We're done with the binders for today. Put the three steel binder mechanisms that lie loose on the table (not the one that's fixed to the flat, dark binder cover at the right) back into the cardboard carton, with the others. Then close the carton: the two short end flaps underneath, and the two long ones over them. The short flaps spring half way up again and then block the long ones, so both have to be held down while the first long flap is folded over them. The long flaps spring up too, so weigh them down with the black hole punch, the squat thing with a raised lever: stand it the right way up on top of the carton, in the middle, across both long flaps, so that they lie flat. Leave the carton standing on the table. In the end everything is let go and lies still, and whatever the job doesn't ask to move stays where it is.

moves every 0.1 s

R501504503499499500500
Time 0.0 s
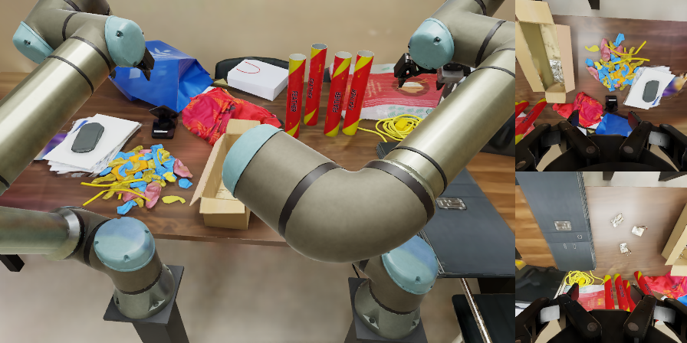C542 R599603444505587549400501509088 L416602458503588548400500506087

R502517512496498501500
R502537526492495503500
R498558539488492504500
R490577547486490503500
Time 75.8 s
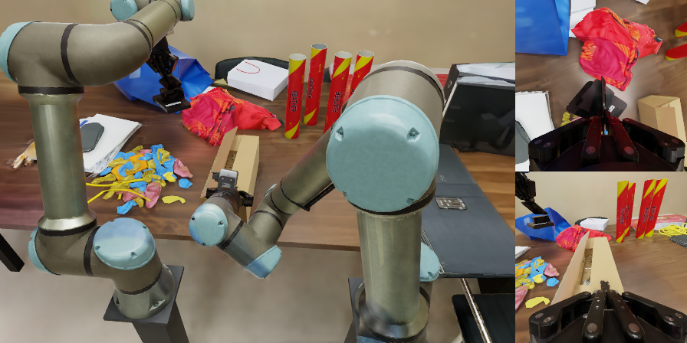C542 R482670422510552585598509483000 L419642529515599493593484466007

L505494496
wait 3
L503499498500499500492
L511497495500498501492
L521495489500495501492
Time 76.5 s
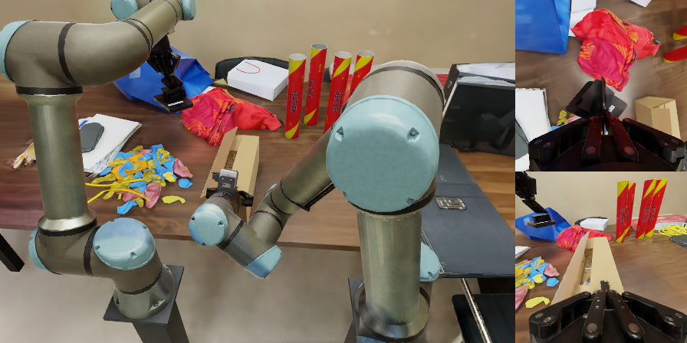C542 R482670422510552585598509483000 L422641527515599494594484468007

L532493483500493501492
L539492475500491501492
L546490469500489502492
L550490463500487502492
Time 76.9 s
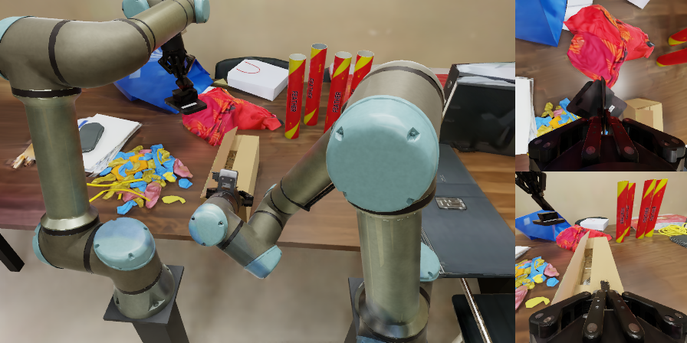C542 R482670422510552585598509483000 L436638518513599495597486480007

L552491457501486502492
L552494452501485501492
L550496447501485501492
L547498445501484500492
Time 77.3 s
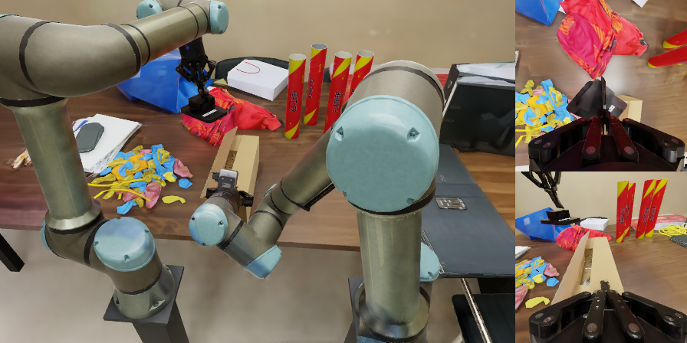C542 R482670422510552585598509483000 L453636503512599498599488496007

L543500442501484500492
L538503442501483499492
L533505443500484499492
L528507446500485498492
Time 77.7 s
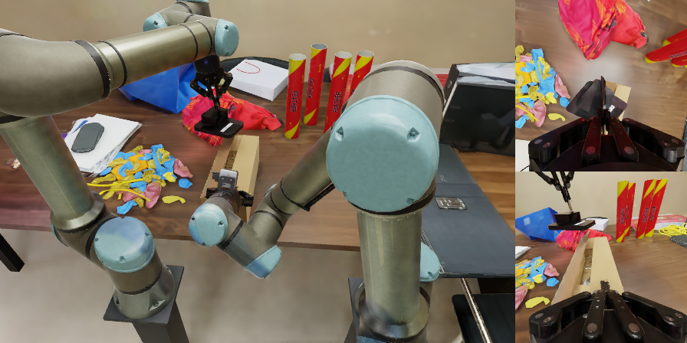C542 R482670422510552585598509483000 L468637479513599502597487518007

L523508450500486498492
L517510455500488498492
L513509462500489499492
L509509469500491499492
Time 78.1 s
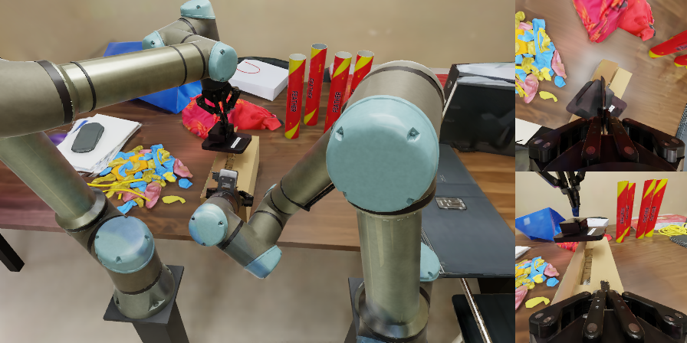C542 R482670422510552585598509483000 L474640465515599504594485531007

L507506477500493499492
L504505486500496499492
L502501494
hold
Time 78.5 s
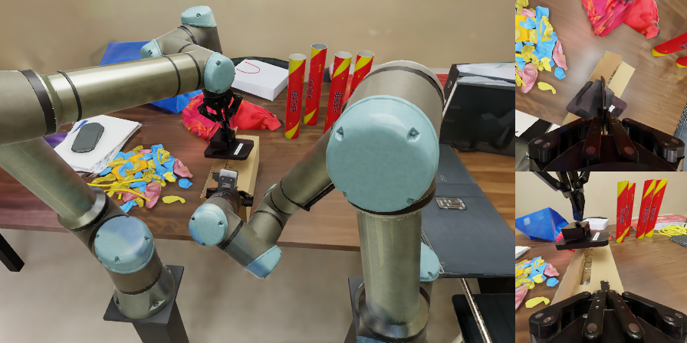C542 R482670422510552585598509483000 L476642458516599505591484537007

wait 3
L499505501
L499510501
L499515502
L499515501
